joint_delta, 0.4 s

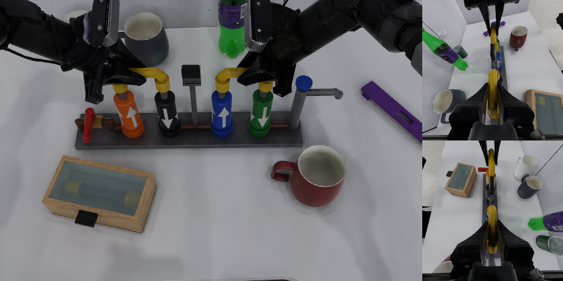R joints 18 120 -100 41 65 -91, 419 -51 182, 4 64 -77, 100 2 7, 16. L joints -5 111 -85 -50 63 111, 416 125 183, 14 -70 -70, -99 -3 -17, 16. Camera -23 -13 719, 50 3 -86, 2 -100 -2

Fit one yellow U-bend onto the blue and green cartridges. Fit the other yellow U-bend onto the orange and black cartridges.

R500509497499501495485 L501501511496492511486
